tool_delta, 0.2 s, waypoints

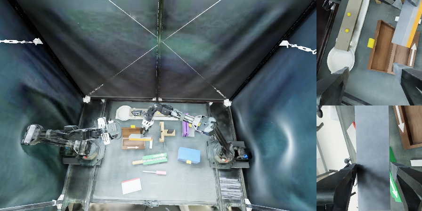R -83 1049 303, -43 65 -63, 24 75 61, 46. L -241 961 318, 53 74 42, 30 29 -91, 62. Camera 1239, 1 90 44, 100 -2 0

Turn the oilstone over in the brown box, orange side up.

R493489481523497505454 L516494511515488513501
